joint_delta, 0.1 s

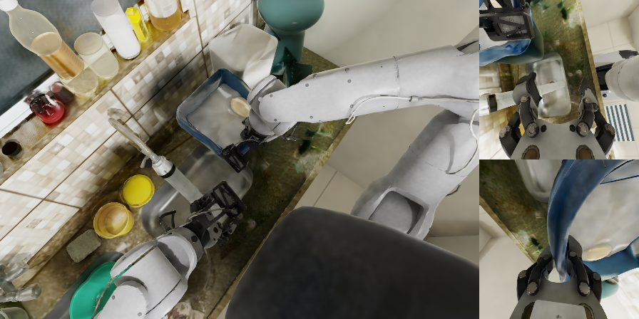R joints 88 -58 -73 -121 11 -34 47, 363 -261 226, 21 -4 -98, 97 -12 22, 9. L joints 3 -52 -30 -122 0 -22 -66, 288 -49 280, 0 -70 -71, -96 18 -19, 76. Camera 209 -5 869, 21 -26 -94, -79 -61 0

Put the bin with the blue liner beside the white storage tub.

R422513520556444479473491 L500500500500500500500499
